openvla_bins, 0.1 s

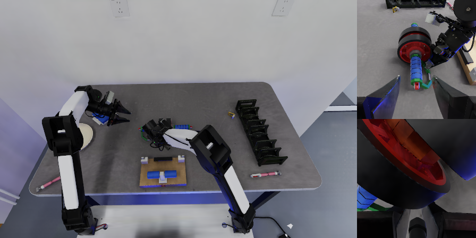R -126 102 944, -23 9 97, 68 72 10, 11. L -251 -11 874, 87 30 39, 3 76 -64, 45. Camera 815, 0 -64 -76

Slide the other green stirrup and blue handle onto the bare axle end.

128 128 128 127 128 128 75 128 128 128 128 128 128 133
